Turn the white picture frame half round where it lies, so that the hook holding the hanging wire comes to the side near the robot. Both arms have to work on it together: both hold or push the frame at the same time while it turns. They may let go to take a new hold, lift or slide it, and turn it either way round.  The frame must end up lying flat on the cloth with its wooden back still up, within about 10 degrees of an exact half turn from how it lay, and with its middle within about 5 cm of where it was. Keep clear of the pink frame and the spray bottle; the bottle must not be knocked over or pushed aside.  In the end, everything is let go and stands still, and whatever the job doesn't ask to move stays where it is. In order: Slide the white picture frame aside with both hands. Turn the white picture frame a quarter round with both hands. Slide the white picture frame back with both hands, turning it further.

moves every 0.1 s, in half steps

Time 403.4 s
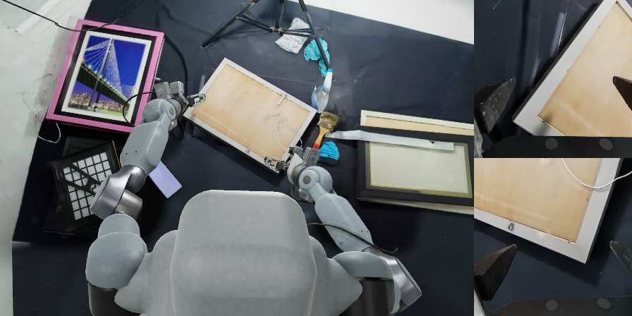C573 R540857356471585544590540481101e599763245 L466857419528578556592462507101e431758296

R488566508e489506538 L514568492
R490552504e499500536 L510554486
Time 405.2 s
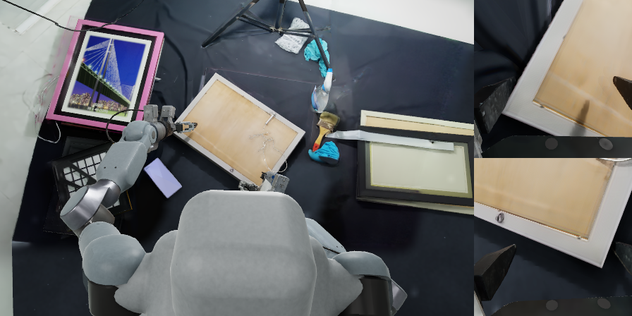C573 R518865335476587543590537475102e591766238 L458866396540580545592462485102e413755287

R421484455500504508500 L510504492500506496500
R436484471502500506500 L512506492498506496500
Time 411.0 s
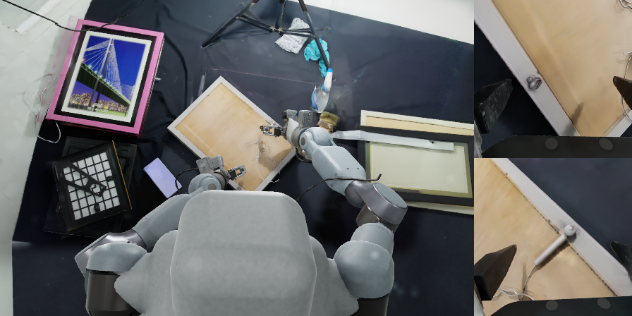C573 R538865394461579547592538512102e594753290 L502865348528587541589460524102e419767259

R473506468 L504490528504502500500
R473506458496498504500 L496488530506506498500
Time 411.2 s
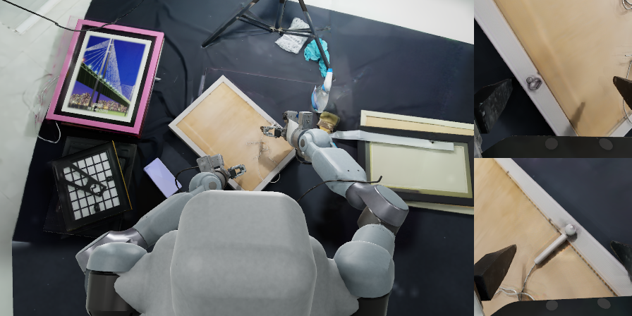C573 R538865393462579548592537511102e595753288 L501866349527587541589461523102e419767260

R463504433494502504500 L475488542506510498500
R457504413492506504500 L459490553508514498500e474486520
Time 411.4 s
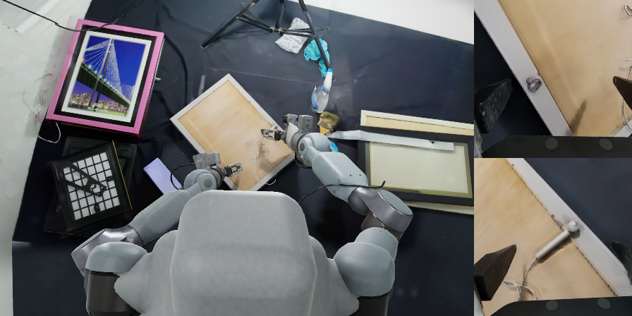C573 R539864389465580548593536508102e598754284 L497866352529587541591462518102e417766262

R453504415492502506500 L463490553508512498500e480488518
R445502415490502506500 L471488556508512496500
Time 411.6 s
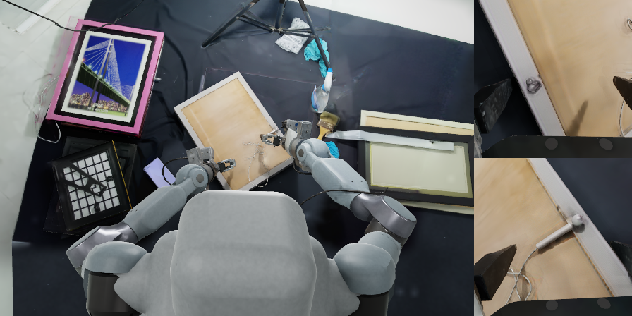C573 R539865385467581548593536505102e599755281 L493866357531586541591461513102e414765263

R500500500500500500500 L500500500500500500500
R500500500500500500500 L500500500500500500500
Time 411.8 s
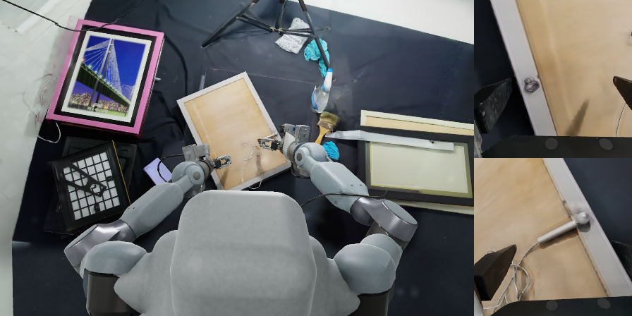C573 R537865383466581547593536505102e600755279 L491866358530586542591462513102e414764264

R520492512500508496500 L528494494500508492500
R500500490 L502496508
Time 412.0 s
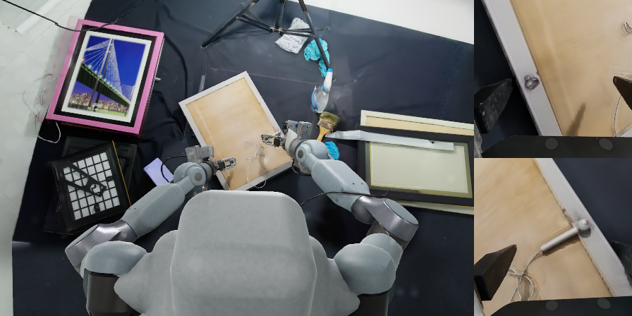C573 R539864384468581549594535503102e600755280 L494866357533585541591460511102e414764264

R494504492 L494500506
R496502492 L498500504
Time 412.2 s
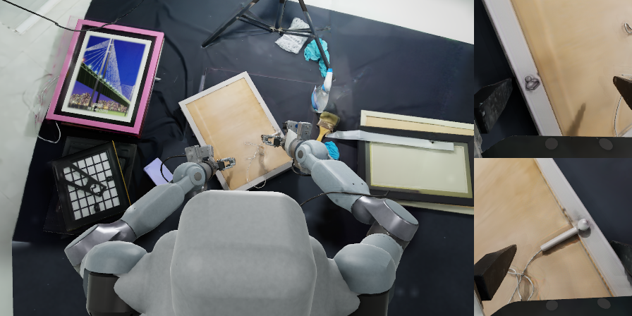C573 R539864384468581549594535503102e600755280 L494866357533585541591460511102e414764264

R496502492 L496500504
R496502494 L498498504
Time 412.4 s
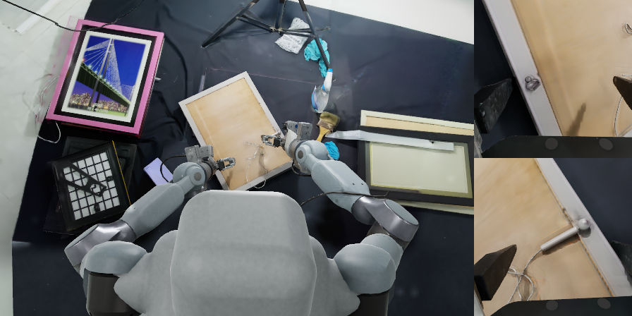C573 R539864384468581548594535503102e600755279 L493866358533585541591460511102e414764264

R496502496 L498498504
R498502496
R498502496
R498502496
R498502498
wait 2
R488504492498496504500 L506498502500498500500
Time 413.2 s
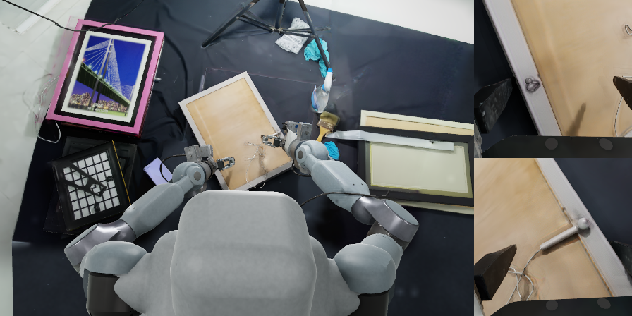C573 R539864384468581548594535503102e600755279 L493866358533585542591460511102e414764264

R480506486496492506500 L512496504500496500500
R474506484496494506500 L518494506
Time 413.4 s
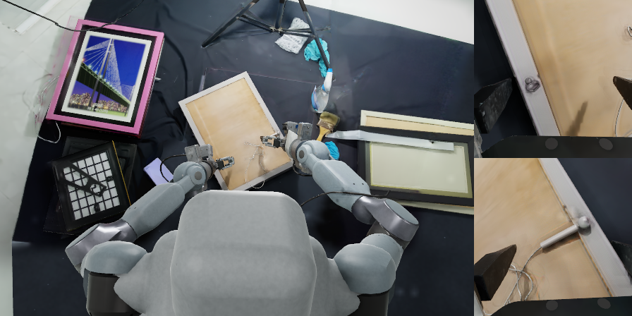C573 R538865383465581547593537504102e600755280 L492866358530586542591461513102e414764264

R468506479496494506500 L524490508
R466506469496496504500 L514490514502502498500
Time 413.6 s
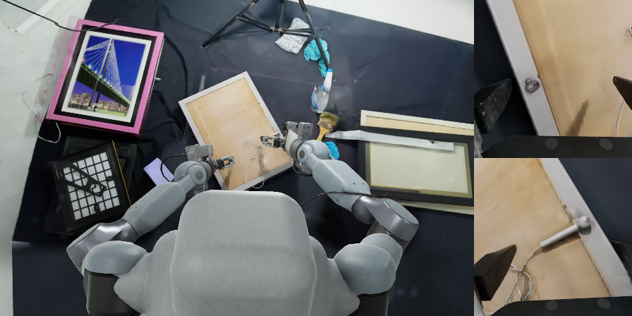C573 R538865383465581547593537504102e601755279 L492866359529586542592462513102e415765265

R465504461496498504500 L506490518504504496500
R457502447494500504500 L496490528506508496500
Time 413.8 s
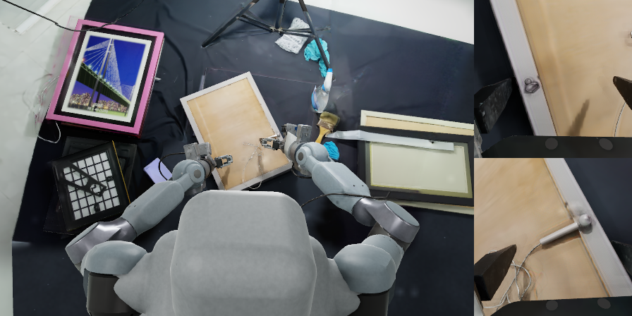C573 R537865380466582546593537503102e601755278 L490866361530586542592463511102e414764266

R453500441494502504500 L491490532506510496500
R441498433494504506500 L485492544506512496500
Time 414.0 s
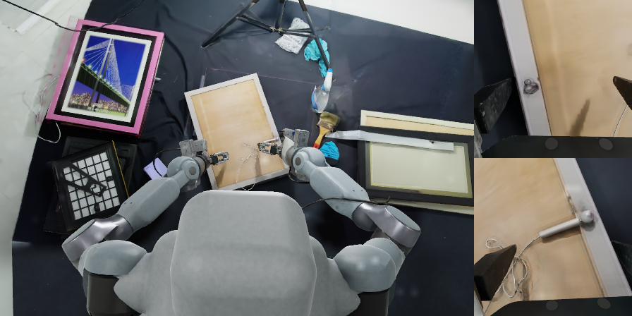C573 R535866375468583545593536500102e602756275 L486866364531585543593463508102e412763268

R435494429494506506500 L485494548506516496500
R445490451496500506500 L500492530504510496500
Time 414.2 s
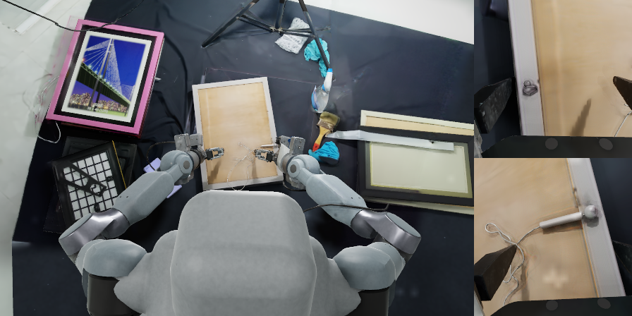C573 R532867368468584544593536497102e602757271 L482866370532584543593463503102e411761271

R441486459498502508500 L504494528504508496500
R441484457498508506500 L505496536504514494500
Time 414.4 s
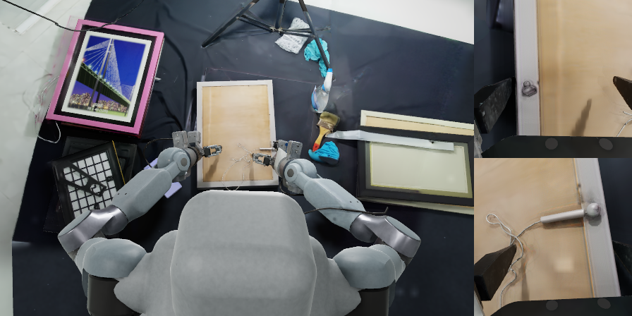C573 R530867364470585544593536494102e602758269 L481866373534584543593463499102e410760273

R443484467500502506500 L506494528502510496500
R434482469498504508500 L504496530502506496500
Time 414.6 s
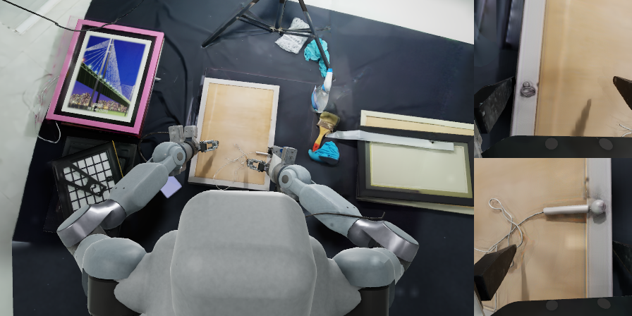C573 R525867359470585543593537492102e601760266 L478866377534583544593463497102e410759276

R438480469498510506500 L509500534502510494500
R442480479500506506500 L510498526502508496500
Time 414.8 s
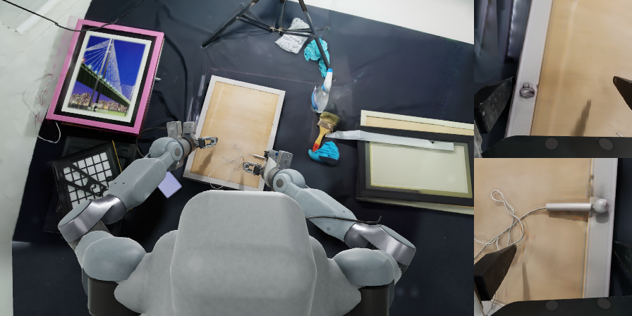C573 R521867354471586542592537488102e599761264 L477866381536582544593463494102e411758279

R448480487502504506500e478516482 L512500518502506498500
R458480491502508504500 L518500518502508496500
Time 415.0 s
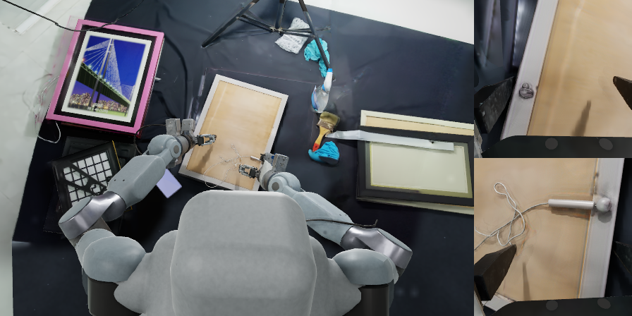C573 R518867352471586542592537486102e597763262 L476866384537582544592463492102e411758281

R438478481500510506500 L514502530502508496500
R424480475498512506500 L511502536502510496500
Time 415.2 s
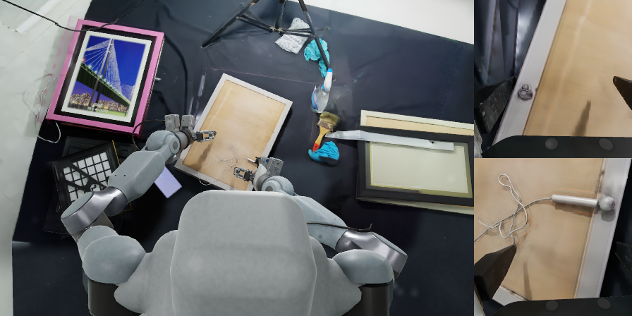C573 R512866349473586542591538482102e594764259 L476865388539581544592462489102e412757284

R446482489500508506500 L514504518500506496500
R448482491500506506500 L514504516500506498500
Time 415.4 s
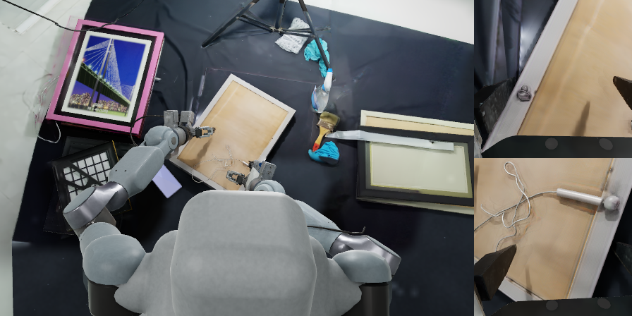C573 R507866346472587541590539479102e591766258 L475865391540580544592462487102e414756288

R444484493500512502500 L518506522502510498500e517490536
R450484495500508504500 L514504516502506498500
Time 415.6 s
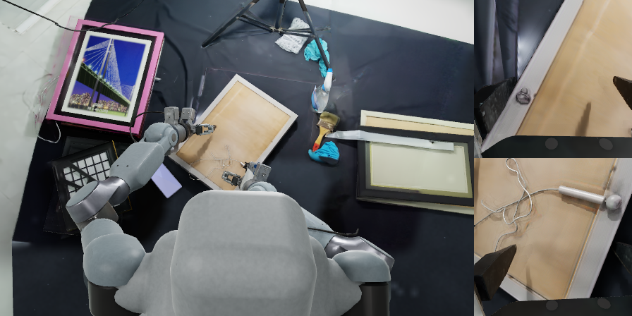C573 R502865344474587541589539475102e588768257 L476865395541580545591462484102e415755291

R454484497500504504500 L510506510500504498500
R464486505502508502500 L516508510500506498500
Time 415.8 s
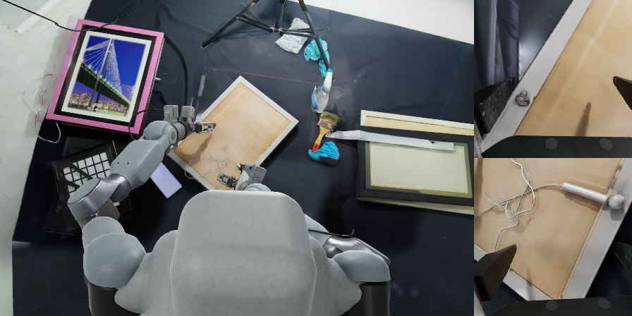C573 R499865342474587541588539473102e585769257 L476865396542579545591462483102e416754293

R454486501502508504500 L514506512500506498500
R458490499500506502500 L516506506500506498500
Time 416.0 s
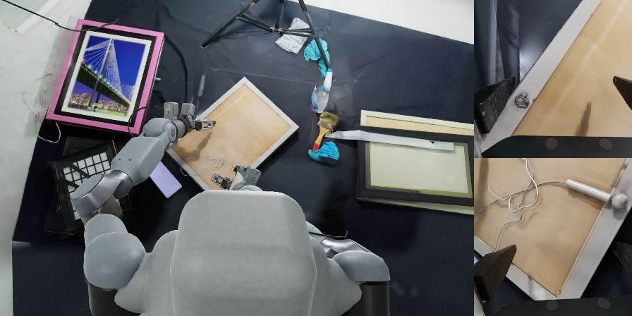C573 R494864341474587541587540470102e582770256 L476865399543579545590462481102e418754295

R472492506 L516506500
R482492508502504502500 L514506496
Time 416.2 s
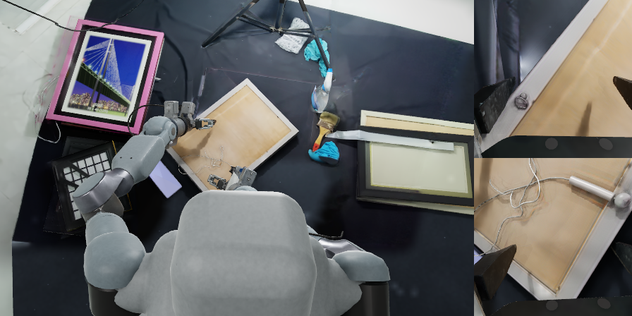C573 R491864340474588541587540469102e580770256 L476865400543579545590462481102e419754296

R500494502 L508506500
R508498494 L500504506
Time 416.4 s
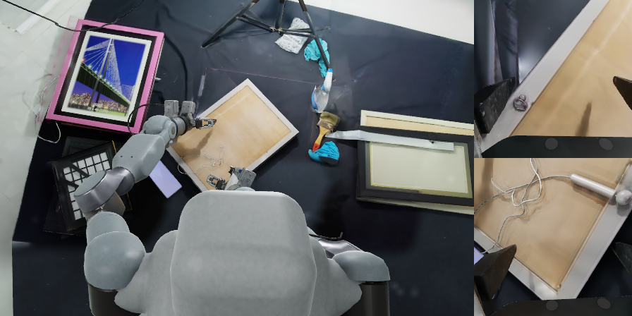C573 R491864339474587541586541469102e580770255 L477865400544578544590461480102e420753297

R520494484 L488494516
R530492476e534490487 L474484528
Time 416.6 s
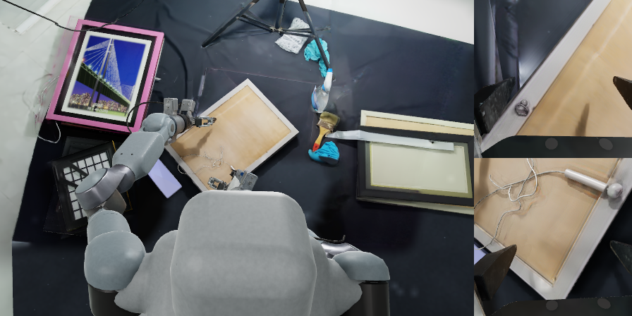C573 R492863337473587541586541469102e582770253 L476864402544578543590460480102e419752298

R532454499504498498500e542486497 L482450506
R530418522 L492424478498496502500
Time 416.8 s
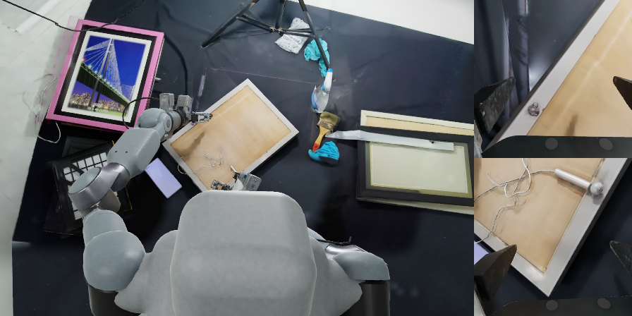C573 R495859335474587541587540470102e586768253 L472859403542580544591462482102e415751297

R537432553506496500500 L517442450498496498500
R547466567508492500500 L535472437498496496500
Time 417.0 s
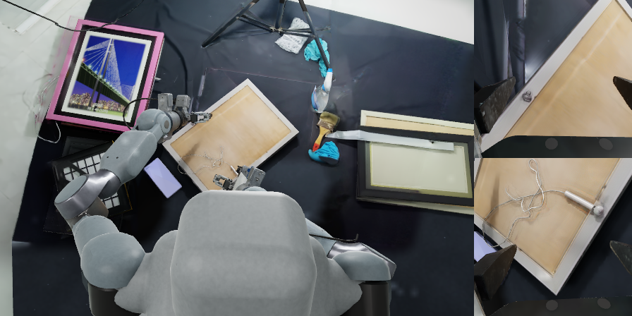C573 R498853339471586541587541474102e590767254 L474853398542579544591461484102e409751291

R559490563506494496500 L525496432496496498500e467502459
R559494561506496496500 L517498434496494498500e467498463
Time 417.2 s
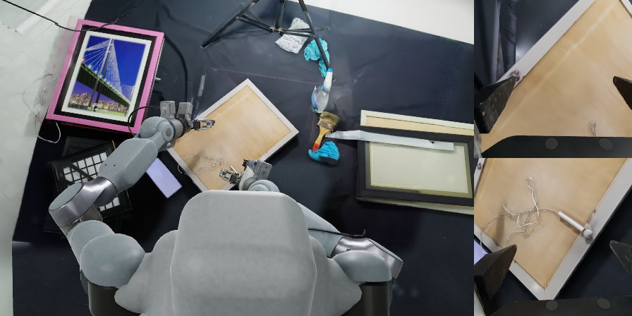C573 R502852344471586542588541477102e593765257 L475852392541579544591460487102e406751287

R559494563506494498500 L515496432496494500500
R561496561506494496500 L519502430496494500500
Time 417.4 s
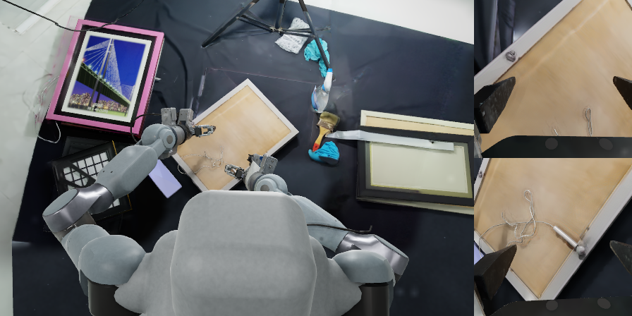C573 R506852348469586542588542479102e596764258 L476852387540580544591460489102e403751284

R563494563508496496500 L517498436496494500500
R561496563506494498500 L515498434496492500500
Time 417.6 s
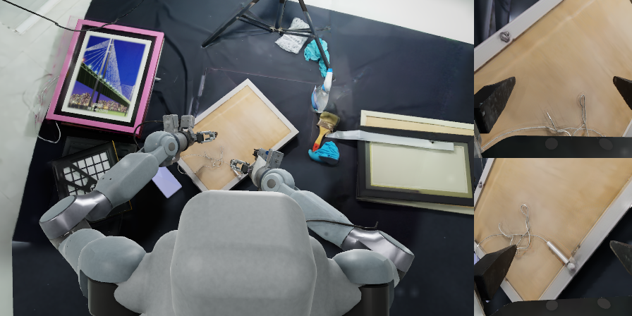C573 R510852353469585543589542483102e598762260 L478852381539581544591460492102e402752280

R561498561506494496500 L515498438496492498500
R565496565506496496500e516488518 L517500432494494498500
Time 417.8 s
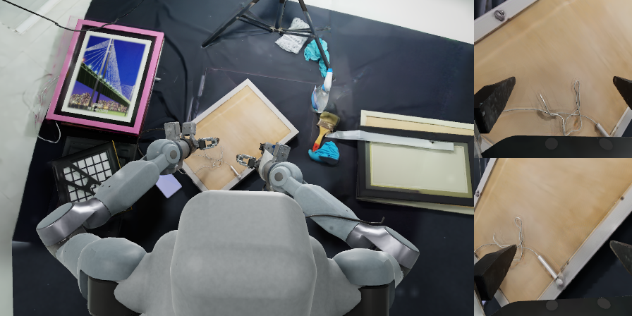C573 R516852359467584543590542487102e601760263 L479852373538581544591460496102e400752275

R563496563506494496500e516486518 L511498434496492500500
R565498563506496496500 L511500436496492500500
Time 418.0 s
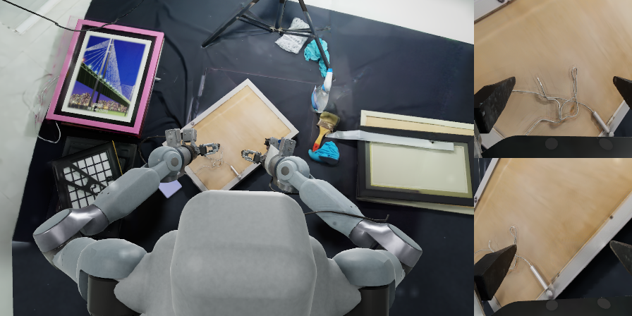C573 R520852362466584543590542489102e602759264 L480852369537582544592460498102e399753272

R565498563506496496500 L515502434496494500500
R565498563506494496500 L513502434496492500500
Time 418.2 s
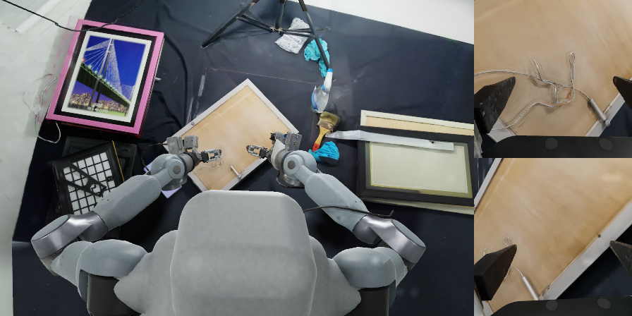C573 R526852369465583543591542493102e604757268 L482852361535582544592460502102e397753267

R565500561506494496500 L513502436494492498500
R565500561506494496500 L511502434494492498500
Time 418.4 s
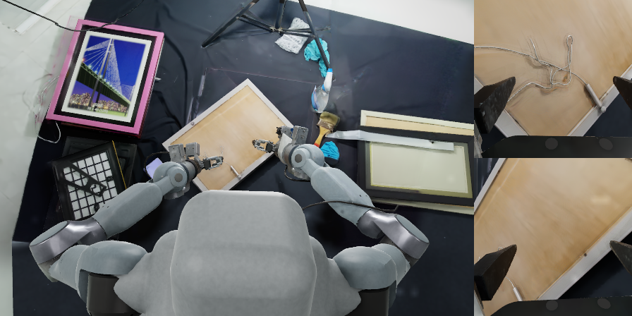C573 R531852374463582543591542497102e605755271 L483852355535583544591459505102e397753264

R565502559506494496500 L509504434496492500500
R565502559506496496500 L511506434496494500500
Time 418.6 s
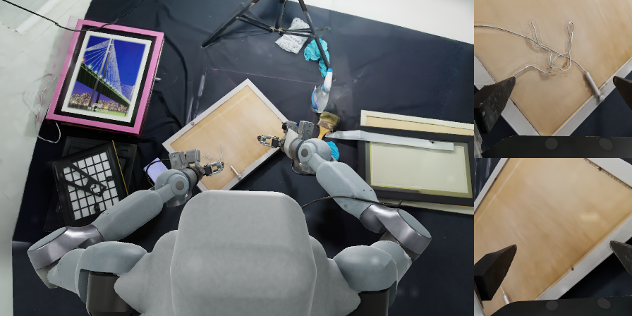C573 R536852379462582544591542500102e606753274 L484852349534583544591459509102e396753260

R565504559506496496500e513472542 L511506434496494500500
R563504555506494496500e511470544 L509506436494492500500
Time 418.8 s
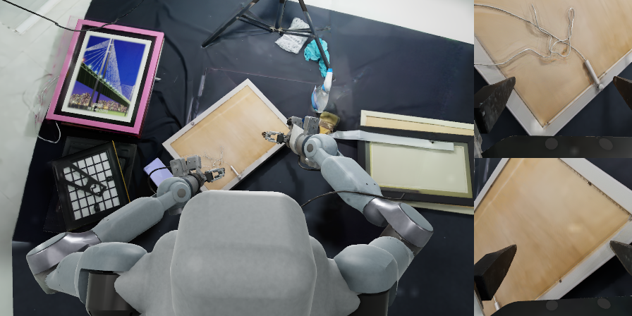C573 R540853383461581544591542503102e607751277 L485852343532584544590459512102e396753257

R563502553506496494500 L511508438494494500500e505508460
R547500541504498496500 L509504456e507506466
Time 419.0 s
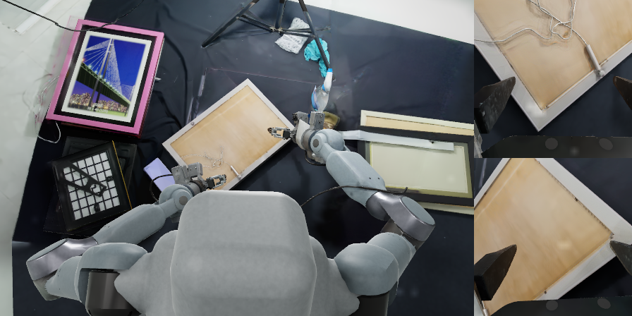C573 R545853387461581544591541505102e607749280 L486853338532585543590459513102e396754254

R537500533502498496500 L507504466498496500500
R532500531 L502502474498494500500
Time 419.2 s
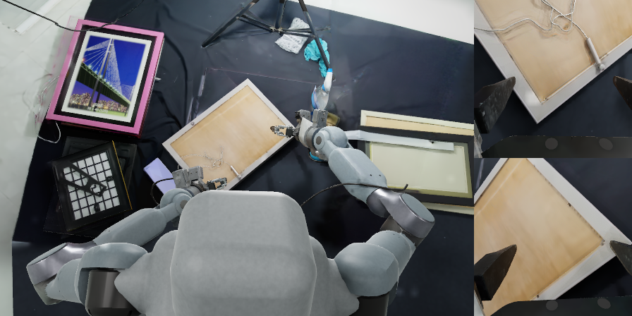C573 R547854388461581544591541506102e607749282 L486853336531585543590459514102e396754252

R530498530504498498500 L504504472
R528498526e504482524 L502504476
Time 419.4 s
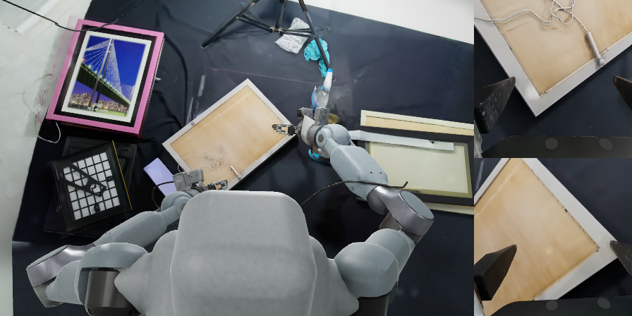C573 R548854391460580544591541508102e607748284 L487853333531585543590459516102e396754250

R528498522e506482522 L500504480498498502500
R526496522504500496500 L500504480
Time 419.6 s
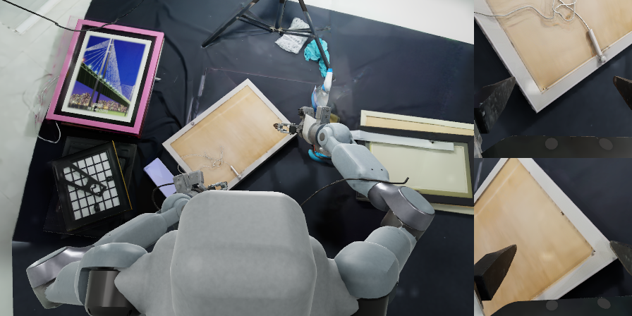C573 R549854392460580544591541508102e607746286 L486853332530585543590459517102e396754250

R524496522 L504504480498498500500
R524496522502498498500 L504504478
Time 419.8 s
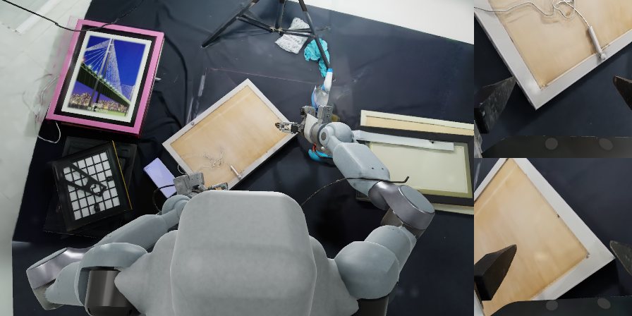C573 R551854393460580544591541509102e607746287 L487853330530585543590459517102e396754249

R520494522 L502504480498498500500
R518494518 L500504486
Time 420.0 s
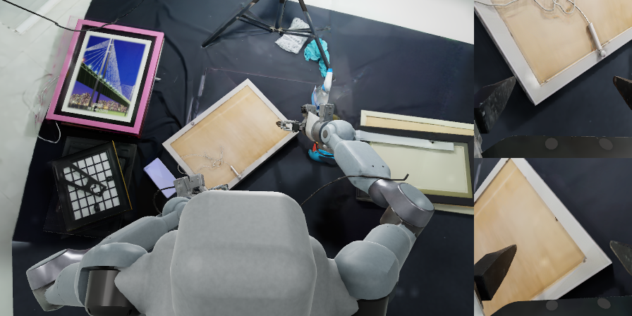C573 R552854394459580544591541510102e607746288 L487854329530585543589459518102e396754248

R512496512 L500504492
R510496510 L500502494
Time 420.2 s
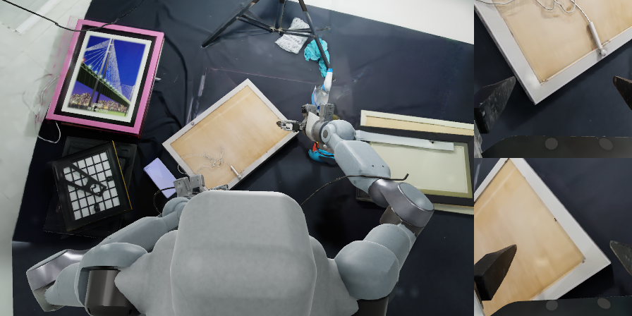C573 R552854394460580544591541510102e606746288 L487854329530585543589459518102e396754248

R510494510 L500502494
R510494510 L500502494
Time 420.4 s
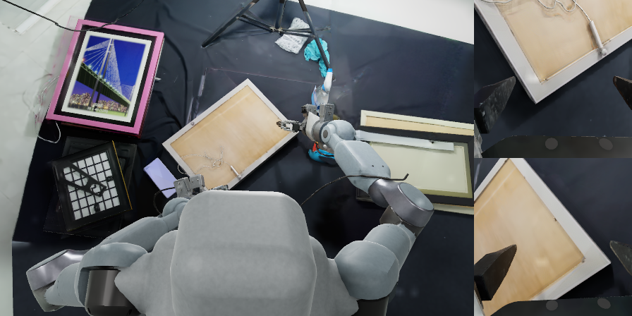C573 R552854394460580544591541510102e606746288 L487854329530585543590459518102e396754248

R510494510 L500502496
R508494510
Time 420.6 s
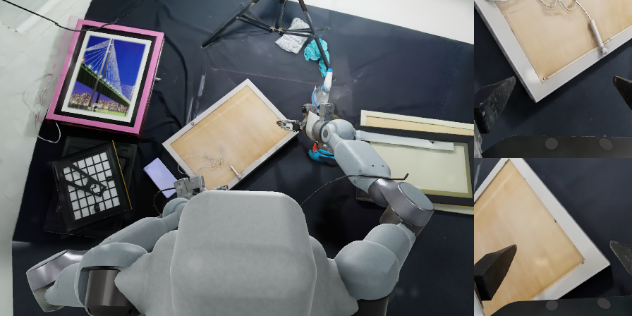C573 R552854395460580544591540510102e606745288 L487854328530585543590459518102e396754248

R506496506
R506498504
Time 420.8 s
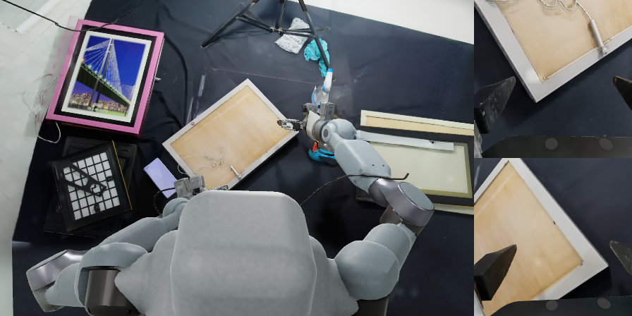C573 R553854395460580544591540510102e607745288 L487854328530585543590459518102e396754248

hold
hold
